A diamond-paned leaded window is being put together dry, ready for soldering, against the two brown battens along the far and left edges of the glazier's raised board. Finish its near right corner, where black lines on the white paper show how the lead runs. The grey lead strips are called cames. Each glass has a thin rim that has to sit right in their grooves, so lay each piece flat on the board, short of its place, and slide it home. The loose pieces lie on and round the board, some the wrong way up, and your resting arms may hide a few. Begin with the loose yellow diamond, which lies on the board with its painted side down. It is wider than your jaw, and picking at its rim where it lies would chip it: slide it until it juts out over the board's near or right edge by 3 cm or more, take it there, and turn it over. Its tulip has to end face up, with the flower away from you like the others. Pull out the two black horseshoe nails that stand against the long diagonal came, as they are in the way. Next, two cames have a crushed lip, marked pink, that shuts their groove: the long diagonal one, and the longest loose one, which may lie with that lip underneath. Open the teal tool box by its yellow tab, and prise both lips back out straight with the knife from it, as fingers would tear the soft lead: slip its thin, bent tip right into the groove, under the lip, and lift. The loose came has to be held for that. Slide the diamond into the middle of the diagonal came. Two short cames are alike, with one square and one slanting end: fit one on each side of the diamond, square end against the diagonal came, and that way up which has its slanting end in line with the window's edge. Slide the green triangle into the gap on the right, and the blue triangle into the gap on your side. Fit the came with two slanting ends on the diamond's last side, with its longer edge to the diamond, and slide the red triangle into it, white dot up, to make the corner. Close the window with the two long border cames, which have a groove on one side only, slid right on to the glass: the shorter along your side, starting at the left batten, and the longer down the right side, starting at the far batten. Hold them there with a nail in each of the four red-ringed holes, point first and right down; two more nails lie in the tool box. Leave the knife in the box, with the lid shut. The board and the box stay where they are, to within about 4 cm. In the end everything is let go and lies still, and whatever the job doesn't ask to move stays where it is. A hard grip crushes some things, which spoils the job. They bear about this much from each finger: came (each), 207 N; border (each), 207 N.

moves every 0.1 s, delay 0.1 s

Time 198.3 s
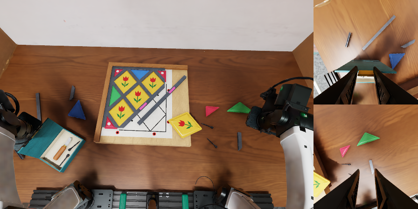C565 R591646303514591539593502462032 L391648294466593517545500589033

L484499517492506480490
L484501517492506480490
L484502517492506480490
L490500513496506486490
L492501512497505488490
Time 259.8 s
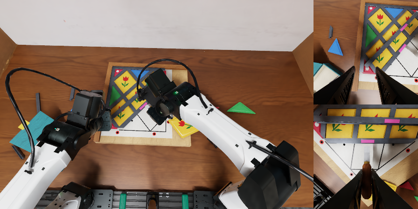C565 R503652312474594522565500576018 L455648310500582557600499503043

R512519493493500496490
R512520492493500496490 L501502500
R512520492493500496490
R510520492493499496490
R508519492494499496490
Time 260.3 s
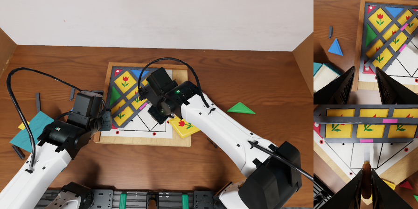C565 R504652312475594522565500576018 L455649310500583556600499503043

R505517493495499497490
R503513495496500497490
R501510498497500498490
R501506499
R500503500
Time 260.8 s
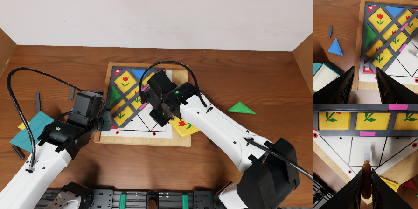C565 R506656310478596517565502576018 L455649310500583556600499503043

hold
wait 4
R496502501503500503490
R492505501505500505490
R491505500506500506490
R490499499506500507490
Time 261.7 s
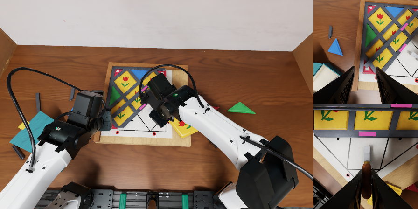C565 R505660311476595519565501576018 L455649310500583556600499503043

R492493499505500506490
R493490499504500505490
R493491499505500505490
R493494500505500505490
R494493499504500505490
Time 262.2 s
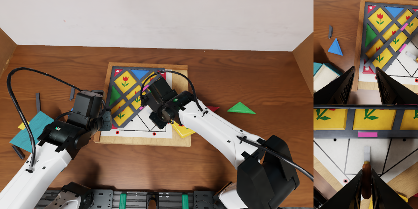C565 R504664311473594521565501576018 L455649310500583556600499503043

R494490499504500504490
R494489499503500504490
R494488499503500503490
R494488499503500503490
R494488499503500503490
R494489499503500503490
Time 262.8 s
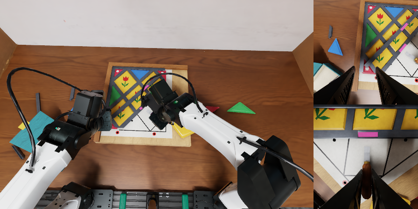C565 R504664311472593523565501576018 L455649310500583556600499503043

R496492499
R498497499
hold
hold
hold
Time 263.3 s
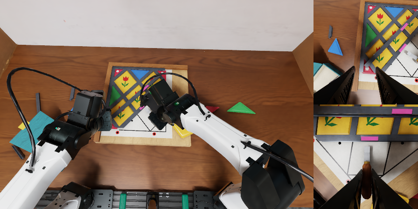C565 R503661311469592525565501576018 L455649310500583556600499503043

hold
R500504502
R500506503
R501508504
R501511504
R502513505
R503516504
